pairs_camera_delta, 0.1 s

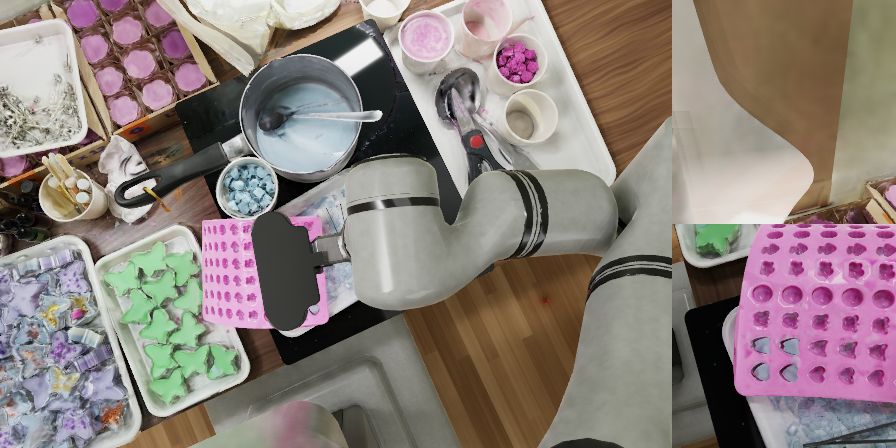R 33 30 657, -1 10 100, -15 -98 10, 21. L -594 -75 636, -12 -77 63, 99 -15 1, 66. Camera 771, -1 -8 -100

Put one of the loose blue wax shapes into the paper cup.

R: position x=+1 y=+2 z=+5 rotation rx=+0.4 ry=+0.8 rz=-0.5 grip=+1
